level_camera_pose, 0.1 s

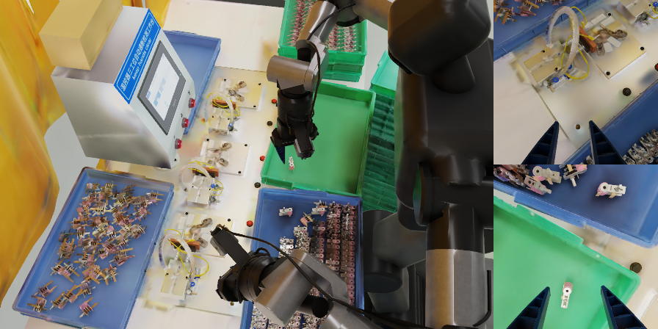R 126 1091 829, 6 99 -16, -96 1 -27, 49. L -41 1020 452, -44 79 44, 71 0 71, 28. Camera 1192, 0 80 59, 100 0 0
R532773457506599484404501473049 L490755363456579544571500571028

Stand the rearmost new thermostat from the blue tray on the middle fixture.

R529781438510589455402500479049 L490755363456579544571500571029
